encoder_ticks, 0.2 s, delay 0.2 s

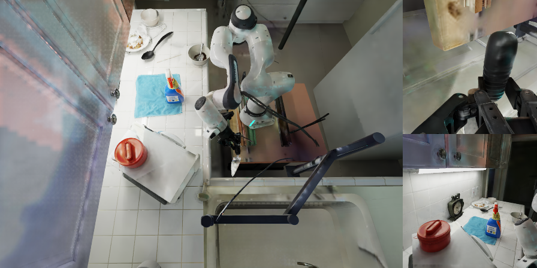R joints -84 73 85 -166 -47 122 -18, 139 241 17, -55 39 -74, -81 -2 59, 30. Camera 340 547 990, -1 -37 -93, -100 4 0
1098,2881,3014,154,1515,3432,1839,30

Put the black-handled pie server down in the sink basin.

1304,2894,3017,179,1437,3608,1997,0
